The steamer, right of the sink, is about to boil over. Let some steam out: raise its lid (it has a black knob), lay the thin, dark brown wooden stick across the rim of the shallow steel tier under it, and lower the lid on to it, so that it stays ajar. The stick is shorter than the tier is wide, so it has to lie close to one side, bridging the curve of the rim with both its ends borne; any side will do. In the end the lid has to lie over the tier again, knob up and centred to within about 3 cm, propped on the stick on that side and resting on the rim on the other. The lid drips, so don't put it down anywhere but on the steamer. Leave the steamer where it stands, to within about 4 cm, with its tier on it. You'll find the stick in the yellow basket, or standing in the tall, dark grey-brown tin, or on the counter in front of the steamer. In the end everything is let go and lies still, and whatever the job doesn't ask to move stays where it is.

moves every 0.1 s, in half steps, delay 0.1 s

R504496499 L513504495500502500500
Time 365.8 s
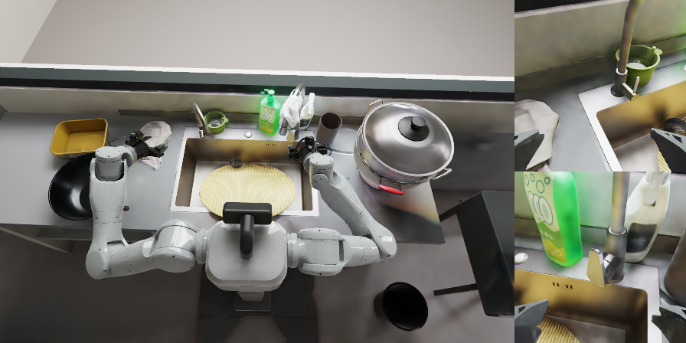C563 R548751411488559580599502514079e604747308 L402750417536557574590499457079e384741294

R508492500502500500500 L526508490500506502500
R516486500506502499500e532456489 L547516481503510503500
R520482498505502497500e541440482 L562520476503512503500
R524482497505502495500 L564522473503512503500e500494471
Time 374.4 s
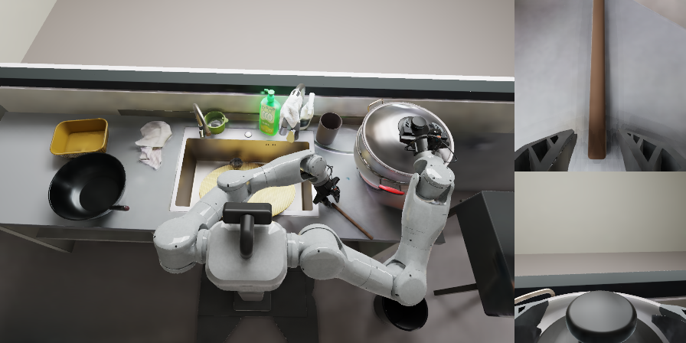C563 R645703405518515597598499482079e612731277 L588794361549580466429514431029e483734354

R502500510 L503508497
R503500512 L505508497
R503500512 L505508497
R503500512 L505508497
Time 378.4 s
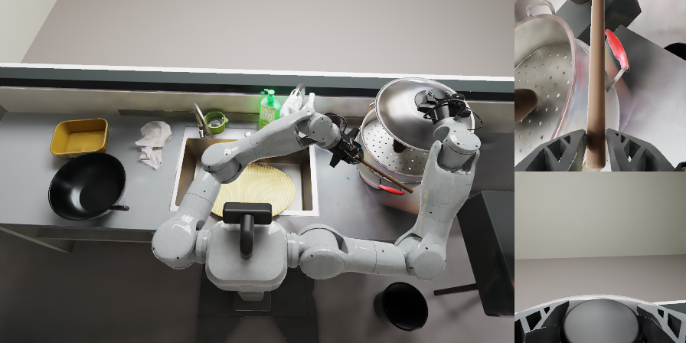C563 R651679417518515597598500481050e619711291 L596721377575566491447551433013e476705364

L530484524508490498490
L532484522508492498490e526466486
L525488519506492499490e520468487
L519492518506492501490
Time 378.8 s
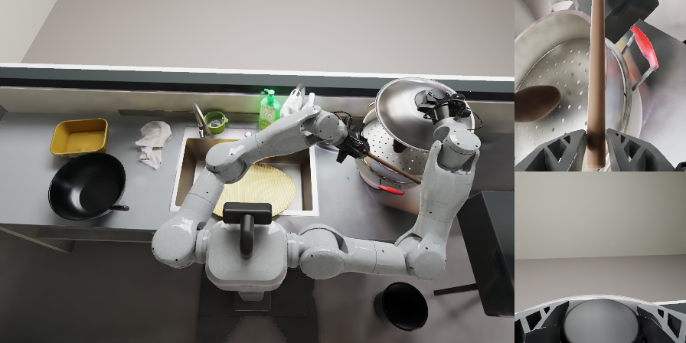C563 R651679417518515597598500481050e619711291 L601718382576565499452555432013e480701362

L518492508504496501490
L513494503
L511494504504498499490
L509496504
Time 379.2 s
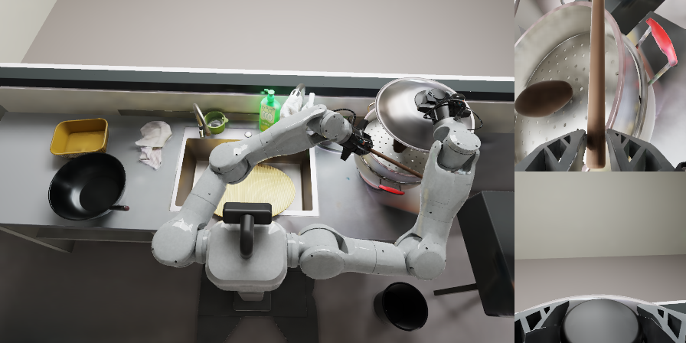C563 R651679417518515597598500481050e619711291 L604718385576565503454557432013e483698360

L511494502502498500490
L511494504502498500490
L511494504504498499490e506478492
L511494502e505478493
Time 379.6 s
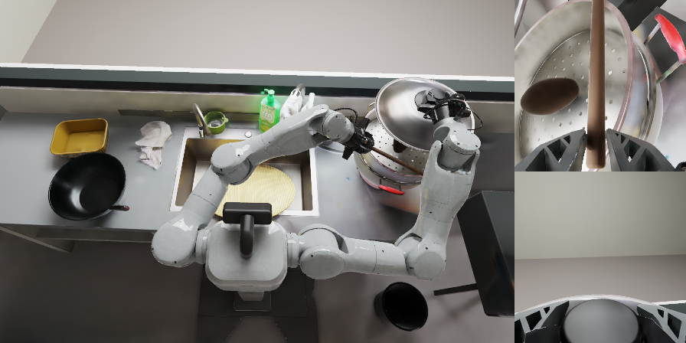C563 R651679417518515597598500481050e619711291 L606717386576565506456558431013e484697359

L503498503
hold
L503498495
L503496495
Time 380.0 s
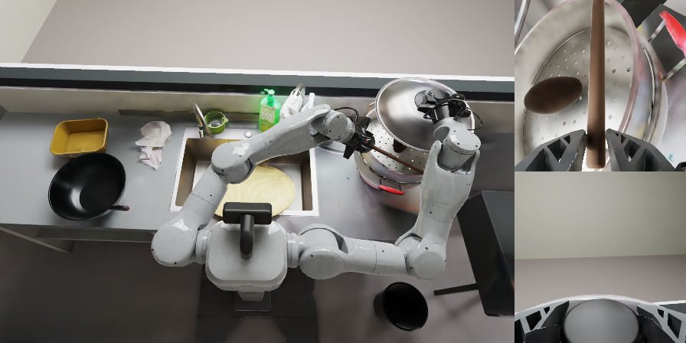C563 R651679417518515597598500481050e619711291 L606717387576565507456559432013e484695358

L503496495
L503498495
hold
hold
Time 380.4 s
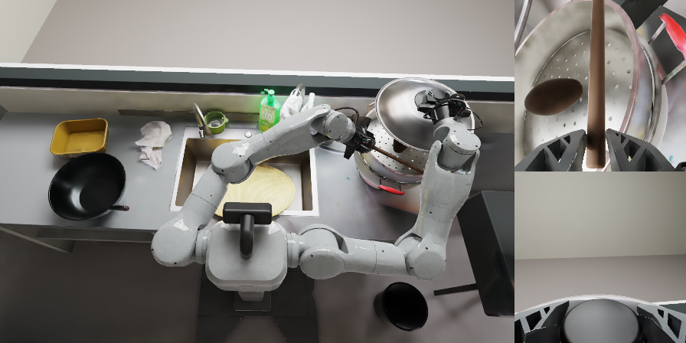C563 R651679417518515597598500481050e619711291 L607717387576565507456559432013e484695358

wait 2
L498504498
L496510499
L494514501
L495512503
L494512501
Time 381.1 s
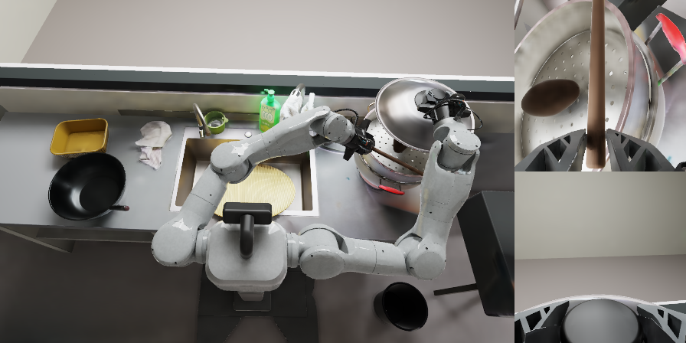C563 R651679417518515597598500481050e619711291 L606718386576565507456559432013e483696359

L494514501
L494514501
L495514503
L497514505e491496504
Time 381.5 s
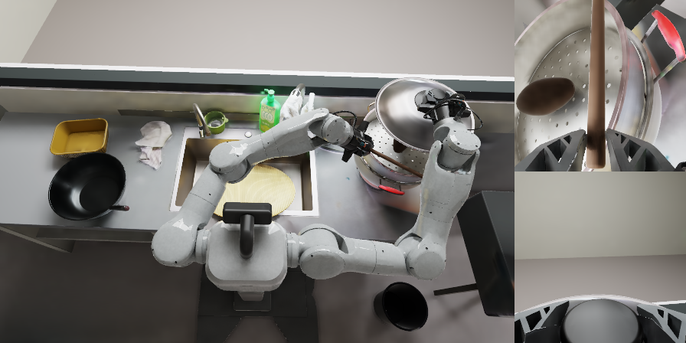C563 R651679417518515597598500481050e619711291 L606720386576565507456559432013e482697360

L497514503e493494504
L497512505
L499510504
L498510502
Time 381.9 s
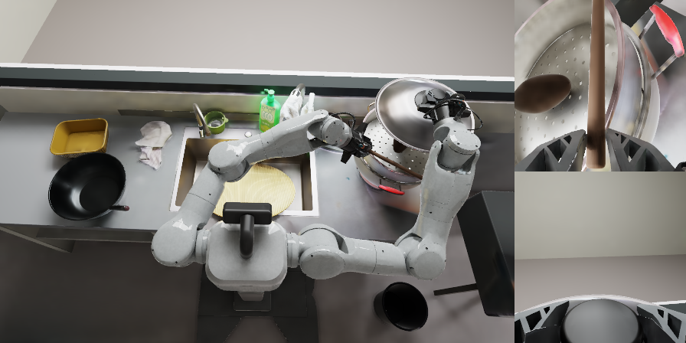C563 R651679417518515597598500481050e619711291 L605722386576565507456559432013e481697360

L498510502
L498510502
L497510505
L497512503
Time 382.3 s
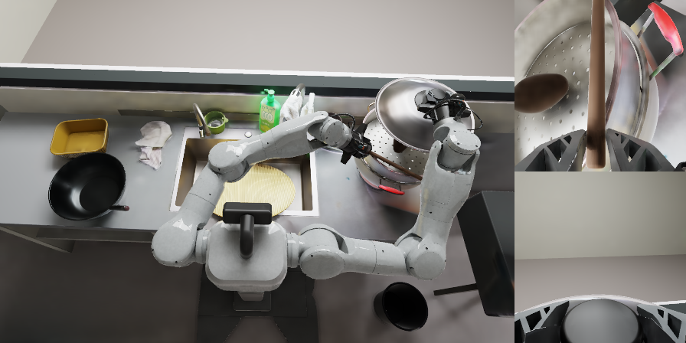C563 R651679417518515597598500481050e619711291 L605723386576565507456559432013e481697360

L498512502
L498512502
L497514503
L500500500
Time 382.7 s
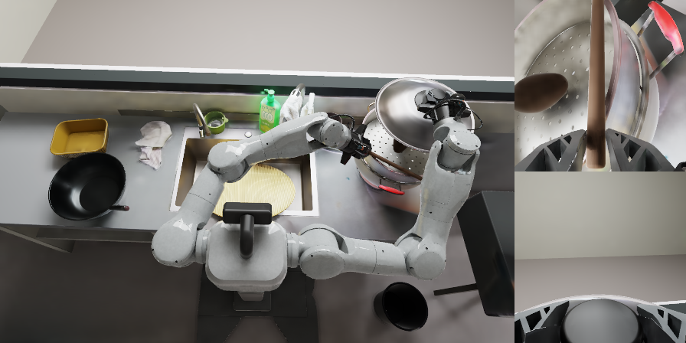C563 R651679417518515597598500481050e619711291 L606724386576564507456559432013e481698361

L500500500500500500490
L498500500
hold
L499500504
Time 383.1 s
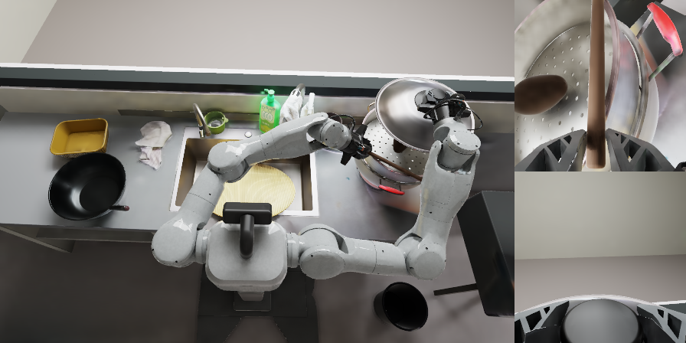C563 R651679417518515597598500481050e619711291 L606724385576564507456559433013e481698361

hold
hold
hold
hold
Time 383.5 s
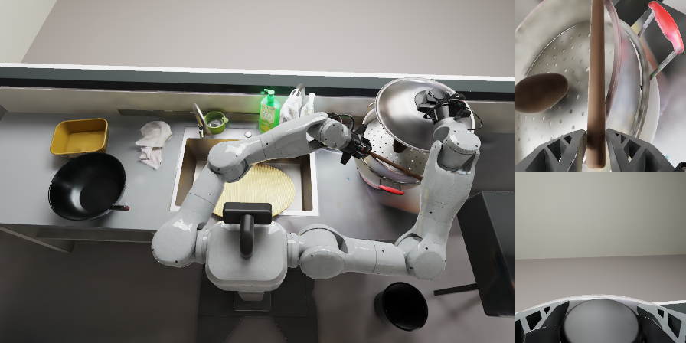C563 R651679417518515597598500481050e619711291 L606724386576564507456560433013e481698361

L500500500500500500518
L500500500500500500518
L500500500500500500514
hold
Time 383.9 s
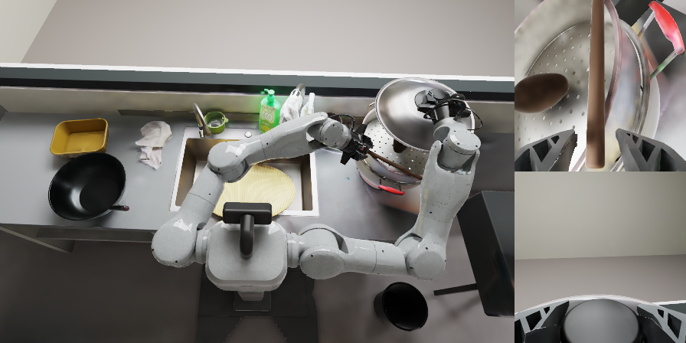C563 R651679417518515597598500481050e619711291 L606724386576564507456560433029e481698361

hold
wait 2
L494496499
L487492499
R496510493 L471478498
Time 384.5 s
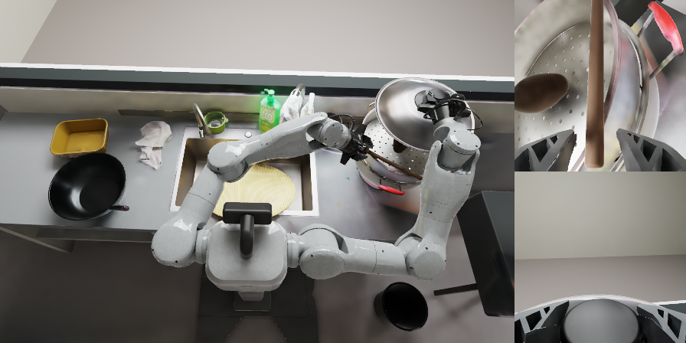C563 R651679417518515597598500481050e619711291 L605724386576564507456560433029e480698361

R493520487 L458468495
R485542479496500501490 L451468493498500502500
R479558470493500504490 L452476488
R482552475495500503490 L465484491
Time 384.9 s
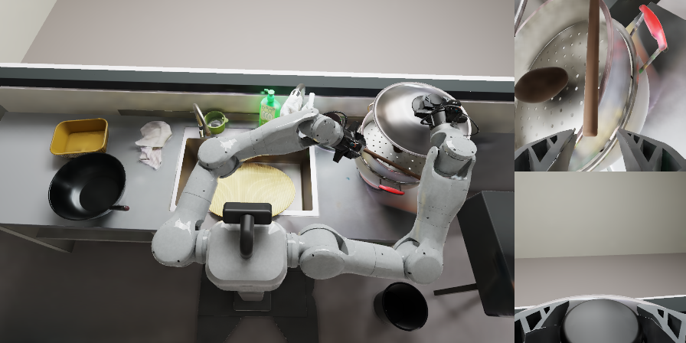C563 R649684414518516597598501481050e618715288 L597719385576565507456558432029e473697364

R488546482 L478492495
R491544488498500500490 L484496493498500502500
R492544490 L487498495
R492532494 L491496498
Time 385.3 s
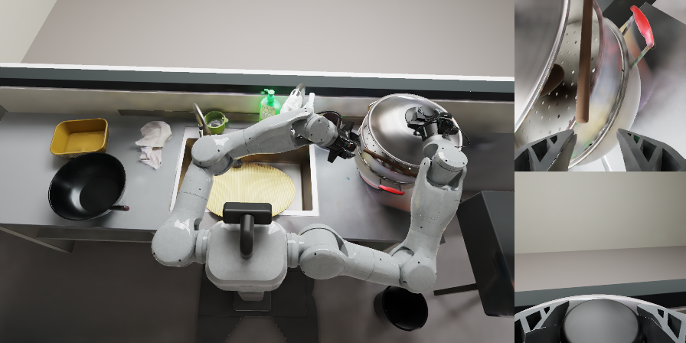C563 R647693410518518597598502481050e616722284 L592718384575566506455557431029e468696366

R495528497 L496496499
R496524501
R496524501
R496518501
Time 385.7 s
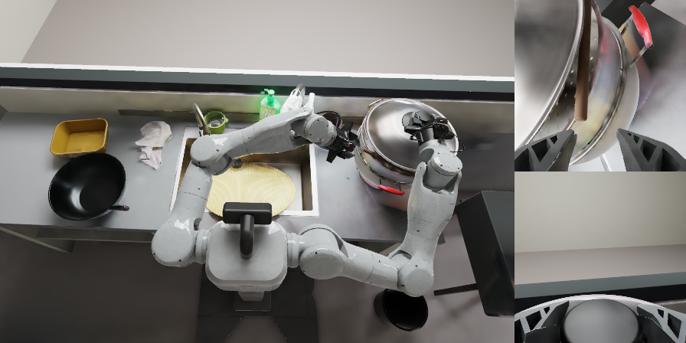C563 R646698409518518597598502481050e615725282 L592718384575566506455557431029e468696366

R496514501 Le496488499
R497514503 Le496488499
R497514503 L499502504
R496516501
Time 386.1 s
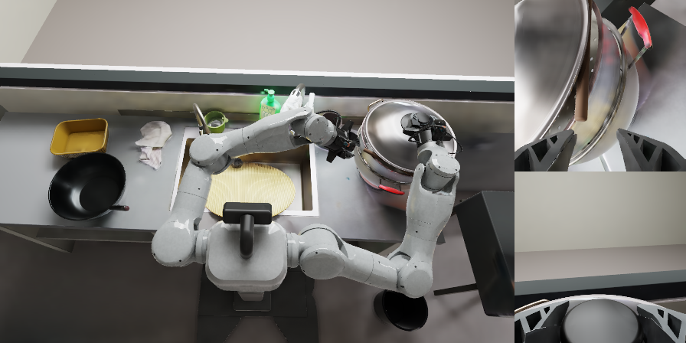C563 R646700410518518597598502481050e615726281 L591717384575566506455557431029e467695366

R496512501
R496510501
R496508501
R496508501
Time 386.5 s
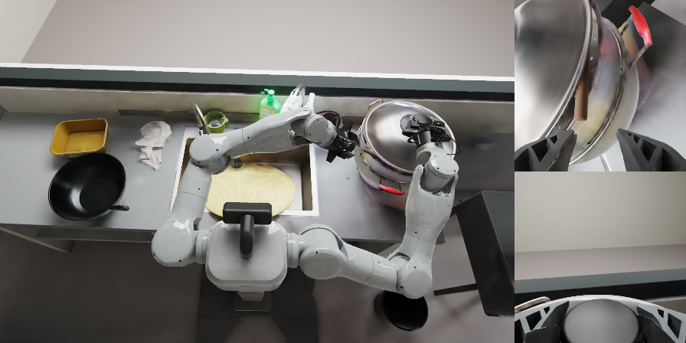C563 R646701409518518597598502481050e615726281 L591717384575566506455557431029e467695366

R496506501
R496506501
R498504500
R498504500
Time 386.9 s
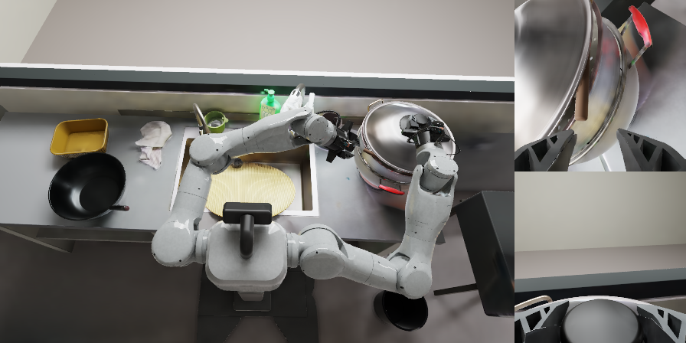C563 R646701410518518597598502481050e615727281 L591718384575566506455557431029e467694366

hold
hold
hold
hold
R500502500498500500523
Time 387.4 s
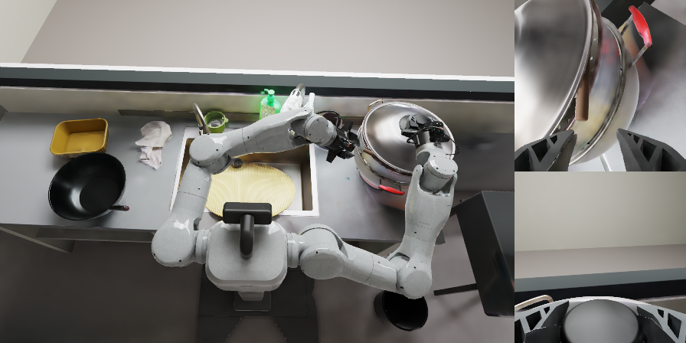C563 R646702410518518597598502481050e615727281 L591717384575566506455557431029e467694366

R500502500498500500523
R500502500498500500520
R502500500
hold
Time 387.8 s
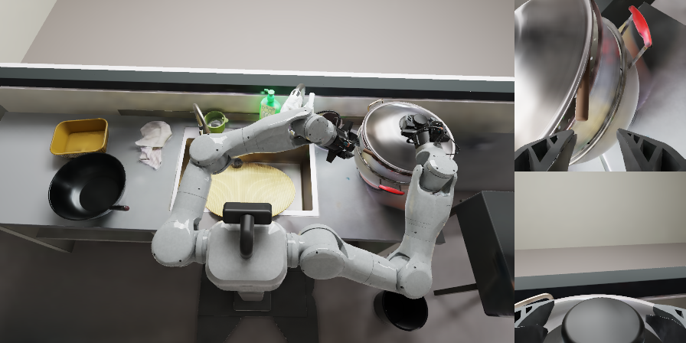C563 R646702410518519597598502482071e615726281 L591717384575566506455557431029e467694366

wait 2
R499494494
R497488486
R492474465
R488462447
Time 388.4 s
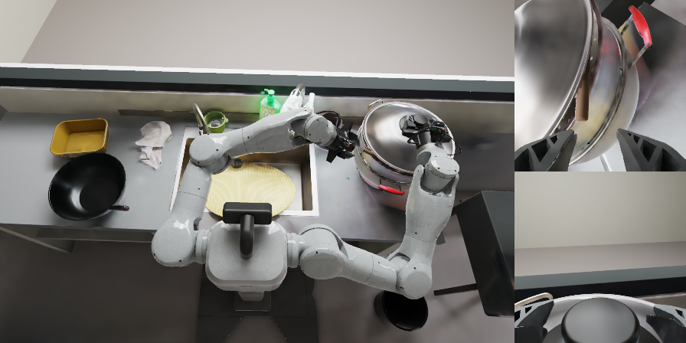C563 R646701407518520596598502481072e614727280 L591717384575566506455557431029e467694366

R488454439504500499506
R488454439504500499506
R492468457502500500505
R494476475
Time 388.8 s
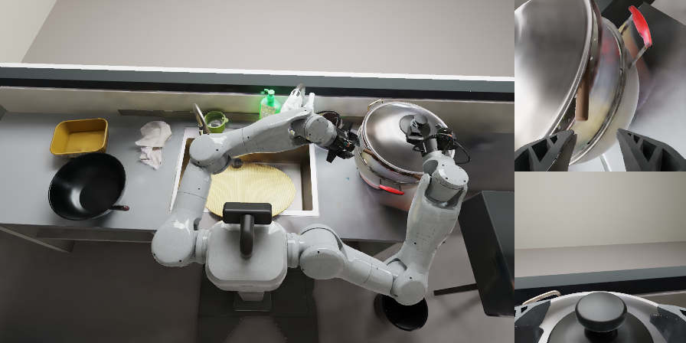C563 R644693396518520596598502481077e613730277 L591717384575566506455557431029e467694366

R495490489
R497494497
hold
hold
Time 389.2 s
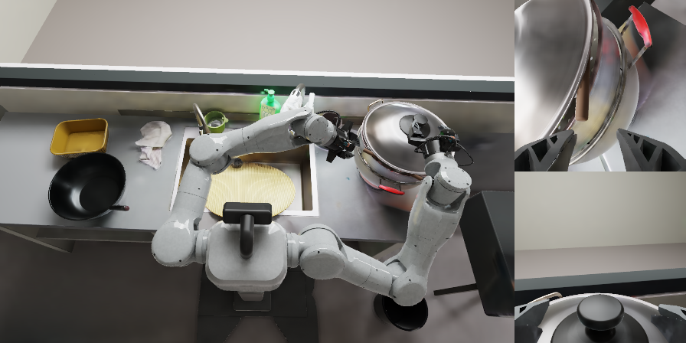C563 R643691394518519596598502481078e612731277 L591717384575566506455557431029e467694366

hold
hold
hold
hold
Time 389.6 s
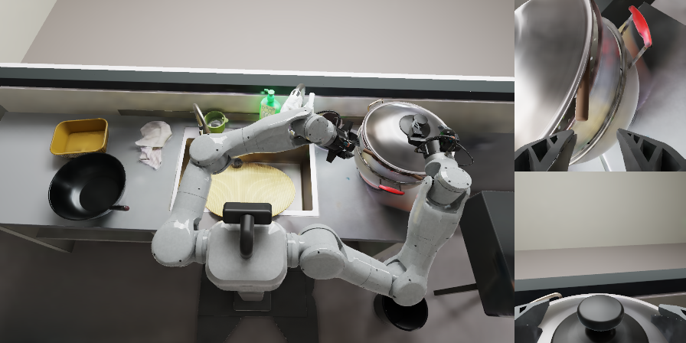C563 R643691394518519597598502481078e612731277 L591717384575566506455557431029e467694366

hold
hold
hold
hold
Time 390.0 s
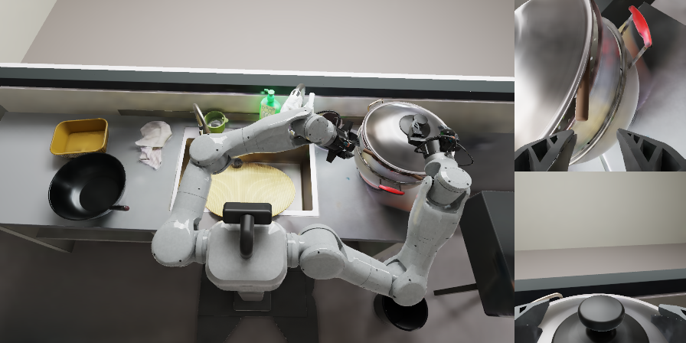C563 R643691394518519597598502481078e612731277 L591717384575566506455557431029e467694366

hold
hold
hold
hold
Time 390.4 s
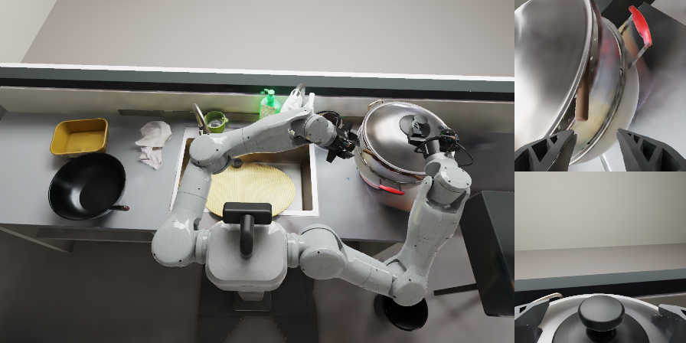C563 R643691394518519597598502481078e612731277 L591717384575566506455557431029e467694366

done
